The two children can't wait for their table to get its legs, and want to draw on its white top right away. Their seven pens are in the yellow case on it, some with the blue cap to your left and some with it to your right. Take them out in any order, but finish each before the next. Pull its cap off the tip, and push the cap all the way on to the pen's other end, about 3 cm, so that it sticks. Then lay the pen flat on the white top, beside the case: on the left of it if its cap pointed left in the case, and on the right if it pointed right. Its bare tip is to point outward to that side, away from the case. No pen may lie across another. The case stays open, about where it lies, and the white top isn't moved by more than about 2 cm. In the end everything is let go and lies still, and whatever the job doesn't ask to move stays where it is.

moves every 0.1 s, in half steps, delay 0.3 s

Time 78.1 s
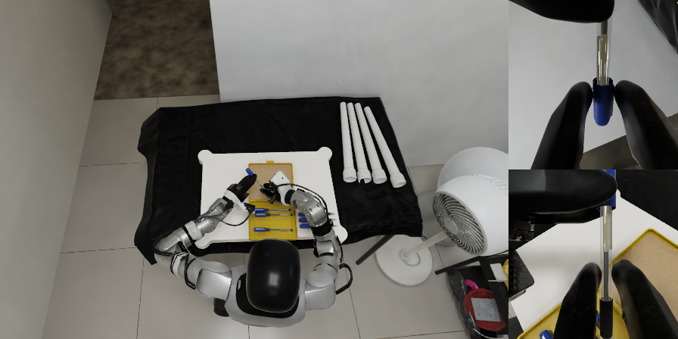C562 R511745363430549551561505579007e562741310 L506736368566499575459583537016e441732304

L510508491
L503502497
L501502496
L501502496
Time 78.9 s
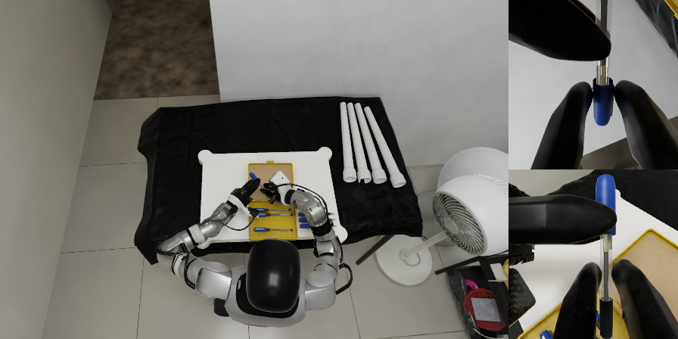C562 R511745362430549551561505579007e562741310 L508738366565499576458583538016e441734304

L503502497
L503502497
hold
hold
hold
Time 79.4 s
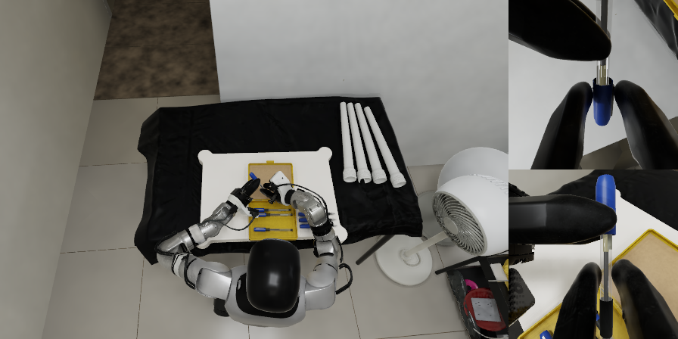C562 R511745362430549551561505579007e562741310 L508738366566499576458583537016e441734304

L500500500500500500514
L499498502500500500514
L487496490500500500511
R501504498 L468492483
R516508498499498493494 L466490478493492495500
R533510498499496487494 L470484484485488494500
R560516496500492474494 L474484485472488489500
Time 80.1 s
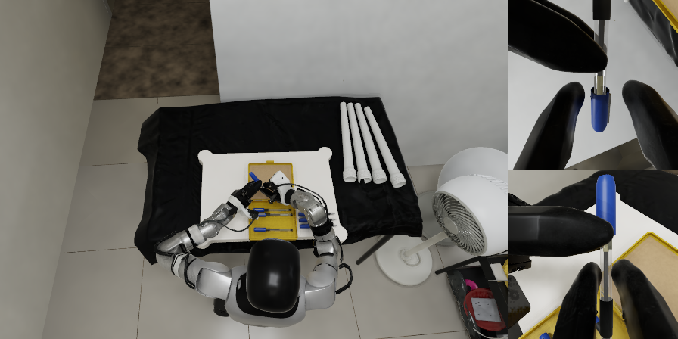C562 R511744363429548551561505579007e563740310 L507739364567502574457583536028e440732303

R576520494498488467494 L473490487462488487500
R604532492496482455494 L473496487449490482500
R620540492496474451494 L476498484442494477500
R621550493500468452494 L477502482435498474500
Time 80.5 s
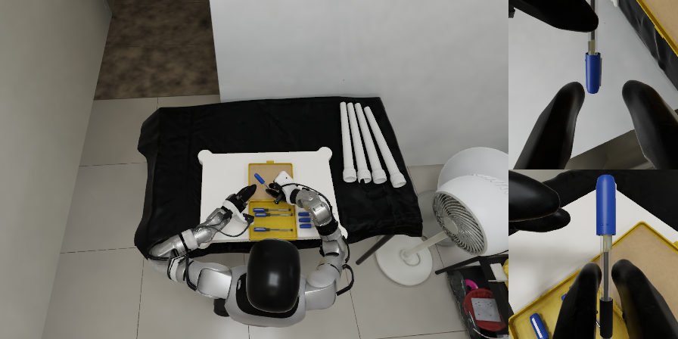C562 R520746362434557549558497582007e570735308 L503738360564511576459589522028e436727298

R623556496501464455494 L478504485433502473500
R614564494505462461494 L479508487432504477500
R612570495507462466494 L478512489431504479500
R601584495509464473494 L478514489432500486500
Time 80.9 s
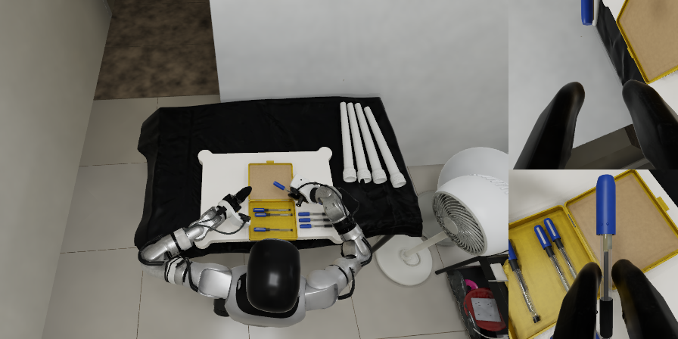C562 R540753360444574537539484591007e580727303 L500738356568530567470595487028e433720296

R596594498509468478494 L478516491434496493500
R574592498508476486494 L477520493434486504500
R558586495506482490494 L475526492432480509500
R543564494503492493494 L473536491429470517500
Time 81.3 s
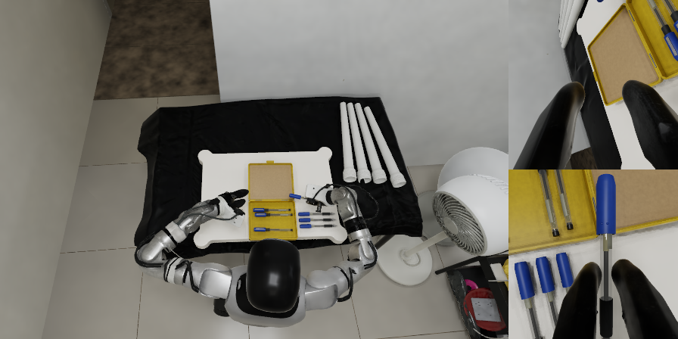C562 R558768360450582528511474596007e581728301 L498741352573551546476582448028e434716298

R533546494500496494494 L473538491429464521500
R521526496 L474542490429458525500
R516514498 L474542485429454525500
R511506500 L473542487435452523500
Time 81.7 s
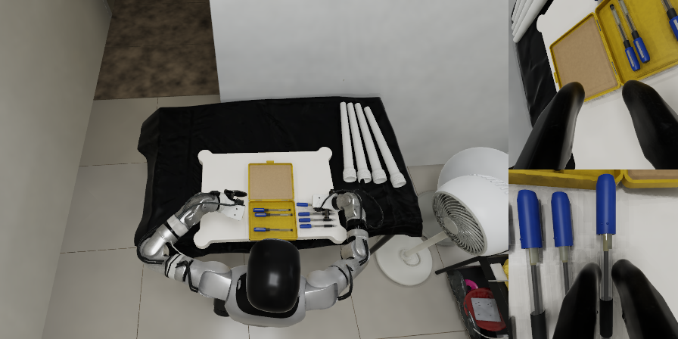C562 R563778360451583527503471596007e579731303 L496745351564569533477558422028e436716302

R509502499 L472538489442452522500
R509502499500504500514 L475530492452460517500
R509502499498504499512 L477522497462466513500
R509502499498504499508 L483514500476478506500
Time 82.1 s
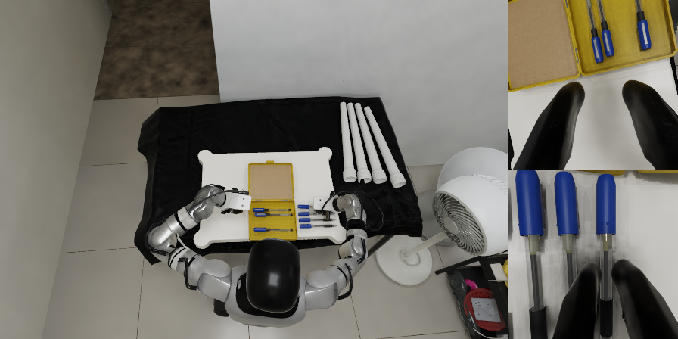C562 R564780359451583526502471596008e578732304 L494751348547587514491521403028e440716310

R509502499 L488508504488484504500
R504500500 L491504507496490500500
L491502507497492501500
L493500508499492502500
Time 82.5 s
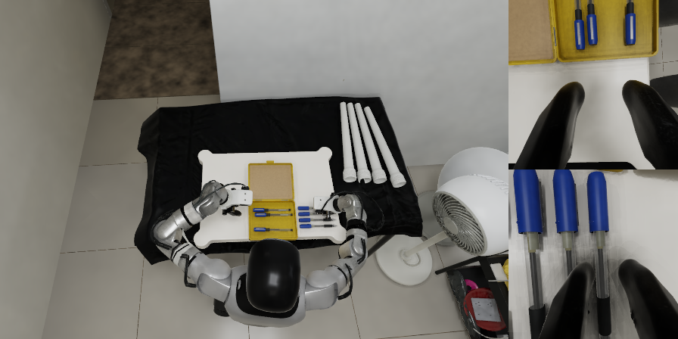C562 R564780359452584526503472596017e578732304 L492753347543590508499509400028e442715312

L493500508499492502500
L493500506499494502500
L497500503
hold
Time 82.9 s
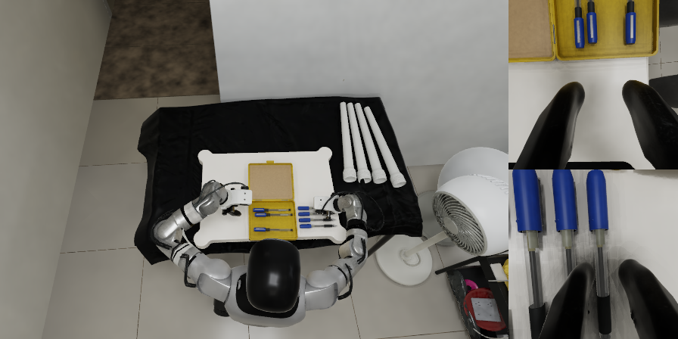C562 R565780359452584527504472596017e578731304 L492754347542590507502507400028e442716312

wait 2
R484472496
R471446492496498499500
R432432488492496499500
R405432483488496497500
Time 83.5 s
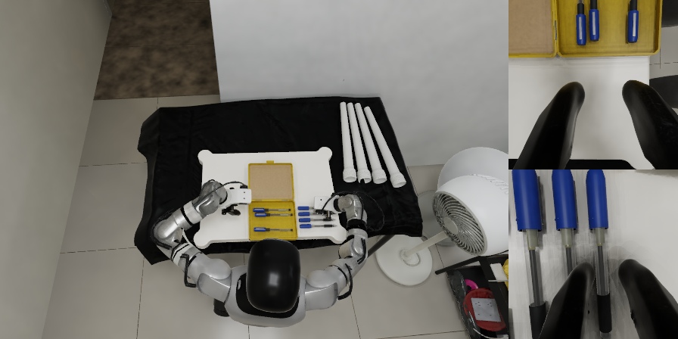C562 R565778359453584526504472596017e579730303 L491754348542590508503507400028e442715313

R368452475483496495500
R346476466477494493500
R353510464477496493500
R379528468481498493500
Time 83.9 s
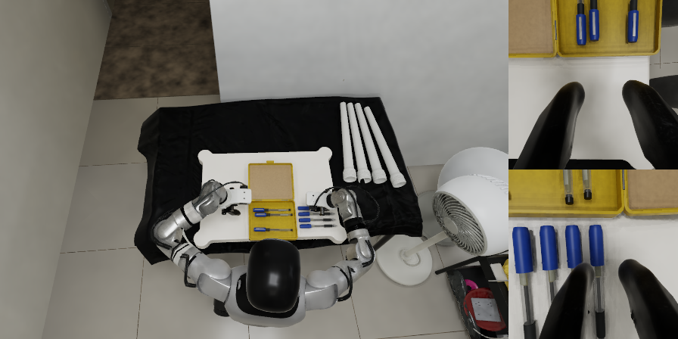C562 R551768357454587520501478598017e580728303 L491754348542590508503507400028e442715313

R422534484490502494500
R448528494494500493500
R473514502
R489504506
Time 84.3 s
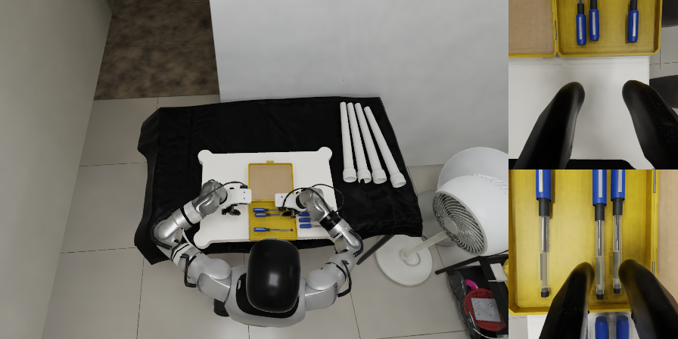C562 R527772350457590505497493600017e573729310 L491754348542591508503507400028e442715313

R499498508
R496496509
R496496509
R496496509
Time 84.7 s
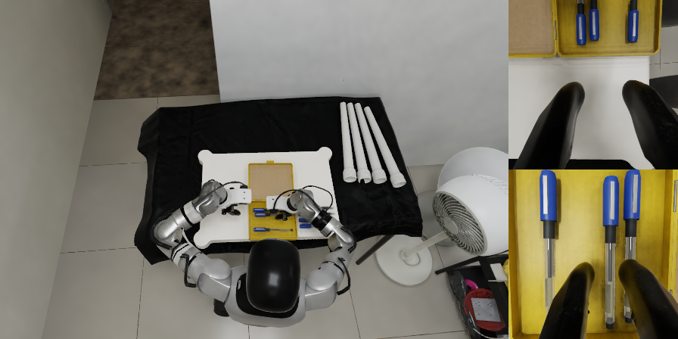C562 R525774349458591503497495600017e570730311 L491754348542591508503507400028e442715313

R495496507
R496496505
R499496504
R499496502
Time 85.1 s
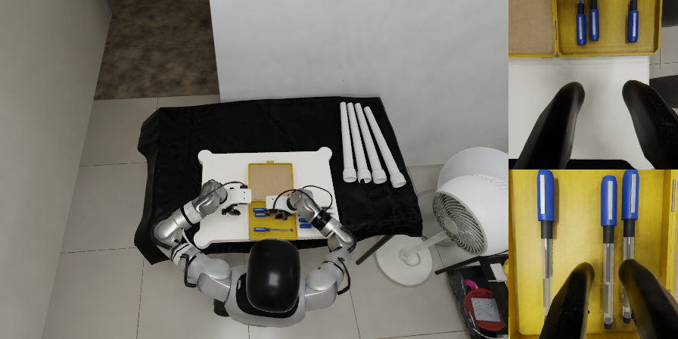C562 R525774350459591504497494600017e569730311 L491754348542591508503507400028e442715313

hold
hold
hold
hold
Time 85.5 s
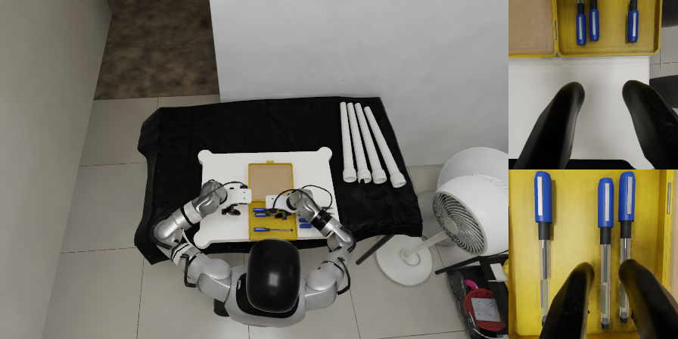C562 R524773350458591505497493600017e569730312 L491754348542591508503507400028e442715313

R500512500500502500495
R498526499500502500495
R500534500
R502538501
R503532499
R503526499
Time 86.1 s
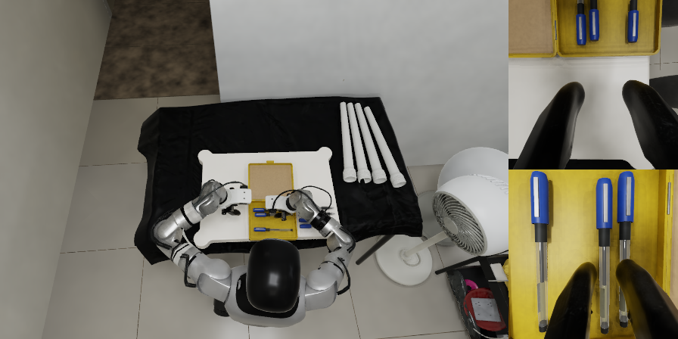C562 R524776351458590506498492600013e569732311 L491754348542591508503507400028e442715313

R501518496
R502514494
R502512494
R502510494
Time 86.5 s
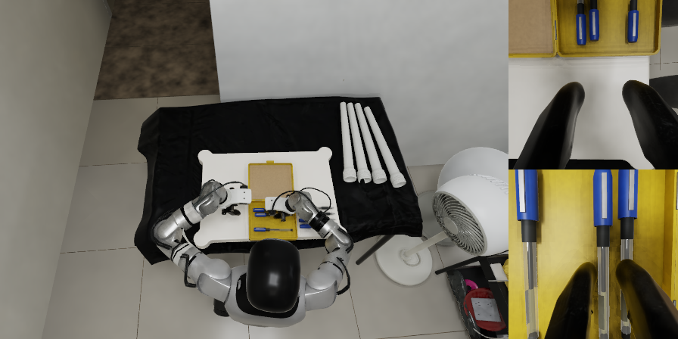C562 R524779351458590507498492600013e568733311 L491754348542591508503507400028e442715313

R502510494498500499487
R500508494498500499487
R499498487498500499494
R497488480498500499494
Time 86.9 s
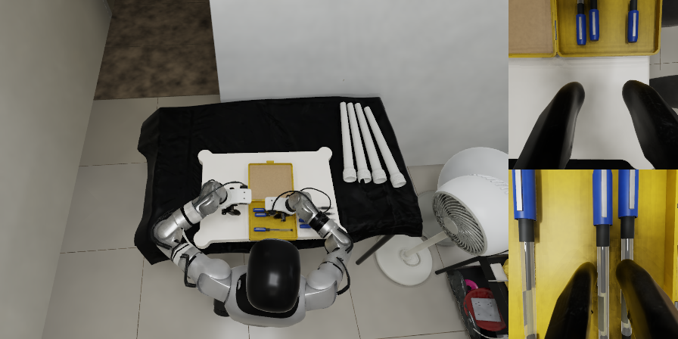C562 R524779351458590507498492600007e568733311 L491754348542591508503507400028e442715313

R495494474498500499494
R492502477
R494506487
R498502495
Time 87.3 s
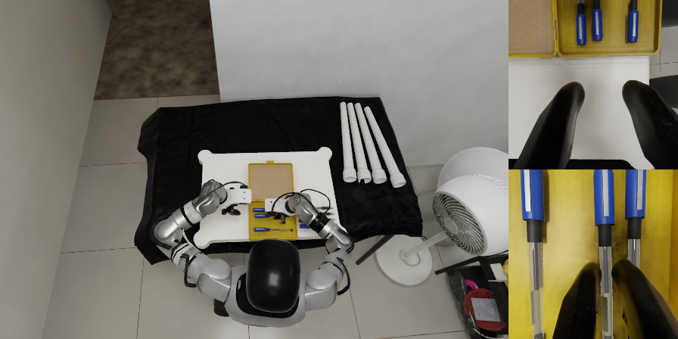C562 R524779348459591506498492600007e569734310 L491754348542591508503507400028e442715313

R501502496
hold
R501500496498500499514
R501500496498500499512
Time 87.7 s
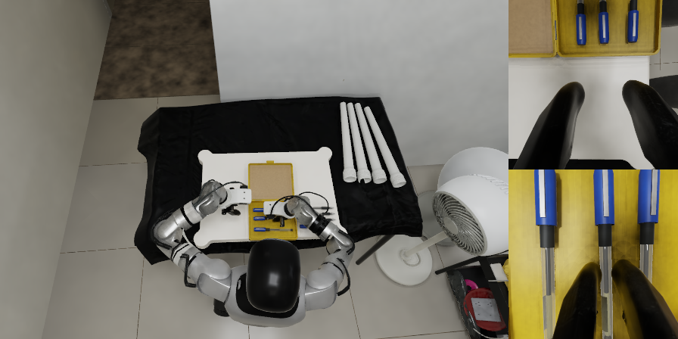C562 R523779348458591507498492600007e569734310 L491754348542591508503507400028e442715313

R503478497498506506508
R503454497500508511500
R507432499506510522500
R507422499512506529500
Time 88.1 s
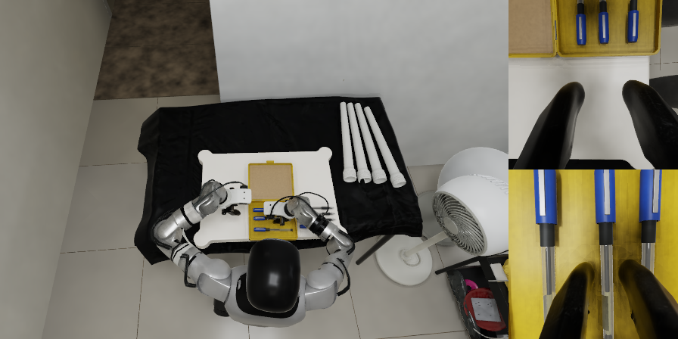C562 R524778347458591507500492600017e571733309 L491754348542591508503507400028e442715313

R512416498524502546511 L513508501500500500489
R510408497535496562511 L526514500500500500489
R513406499542492577507 L540522501500500500494
R518404503545490587500 L547528502
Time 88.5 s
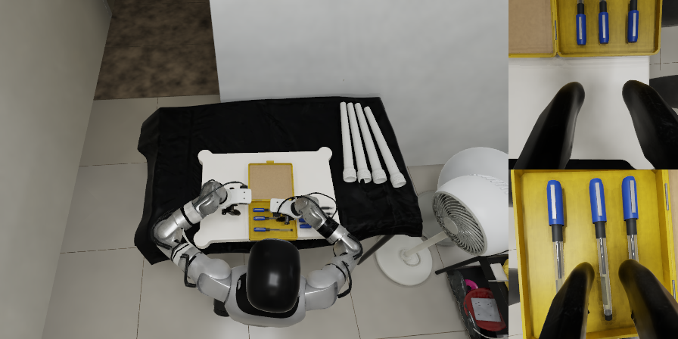C562 R527767346442580515506486599024e577734301 L493754348542590507503507400021e444717314

R525410503534494591500 L558534502
R535414505525498592500 L562538501
R537428500503508588500 L564538502
R542438498486518583500 L564540502
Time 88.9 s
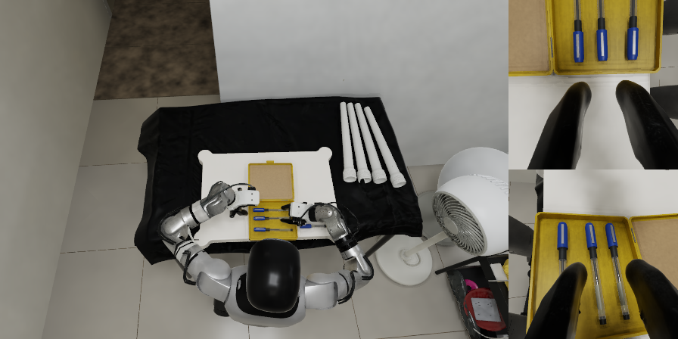C562 R529757345414545524513473596028e582740290 L501758347543590506502506400018e448720317

R543448494464532574500 L563540504
R541454495451542569500 L565540505
R537458493439556560500 L553534506
R536462495436566552500 L547530506
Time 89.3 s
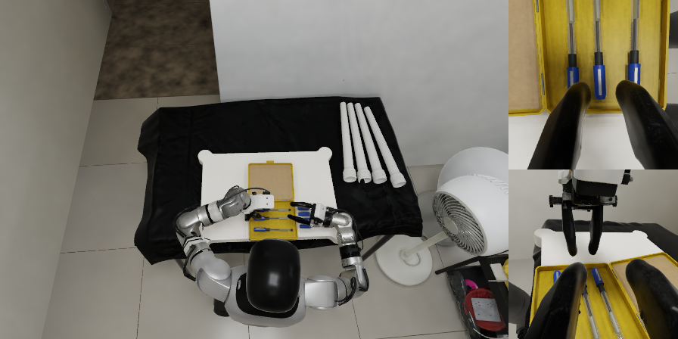C562 R536748344406502534533491594028e580745281 L513765346543590506502505400018e458725322

R531466493440566541500e497496412 L535522505
R526468495449564531500e487500430 L528516505
R520476493462552524500 L516508504
R516482492473540519500 L510502502
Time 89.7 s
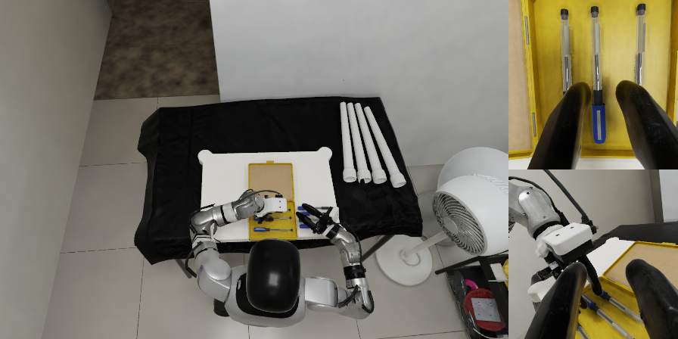C562 R544744344432496574566542563028e580746266 L523771347542590506503505400018e466730324

R509488495487522512500 L504498501
R501492496495508507500 L504498500
R500500496 L504498500
R498502495 L504498500
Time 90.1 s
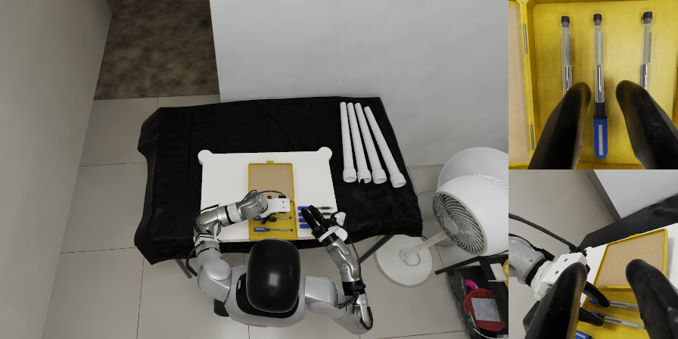C562 R547741343450502587572556540028e579746259 L524772347542591507504506400018e468730324

R498502495 L504498500
R497502497
hold
hold
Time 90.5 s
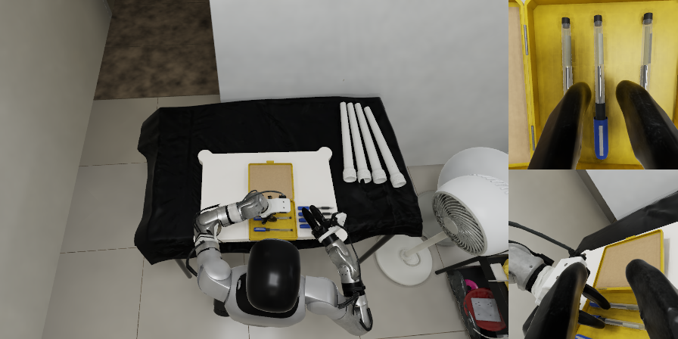C562 R547741343451502587573556539028e578746259 L524772347542591507503506400018e468730324

hold
hold
hold
L502516501
